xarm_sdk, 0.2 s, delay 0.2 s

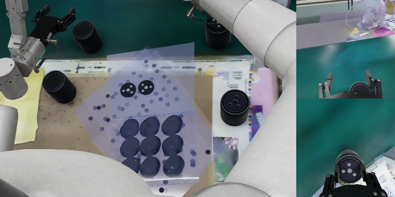R 573 -191 96, 29 -19 -94, -54 -84 0, 45. L 560 229 170, 95 -13 -28, -14 -99 -1, 71. Camera 12 -212 856, 39 22 -90, 10 -98 -19
right.set_servo_cartesian([573.4, -191.2, 96.4, 179.8, -20.2, -32.7])
right.set_gripper_position(542)
left.set_servo_cartesian([560.2, 229.1, 169.7, -178.9, -73.9, -8.9])
left.set_gripper_position(850)

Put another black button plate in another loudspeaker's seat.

right.set_servo_cartesian([573.0, -191.5, 94.4, 179.8, -20.2, -32.6])
right.set_gripper_position(463)
